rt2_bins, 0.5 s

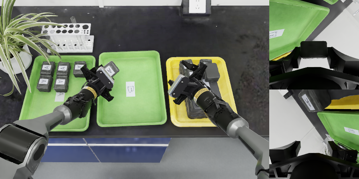R 418 -139 203, 84 40 -37, -54 49 -69, 72. L 456 136 131, 85 -30 -43, 52 61 60, 53. Camera -25 6 896, 48 1 -88, 2 -100 -1

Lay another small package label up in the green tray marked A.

0 121 102 128 170 159 82 42 129 170 116 98 160 178 218
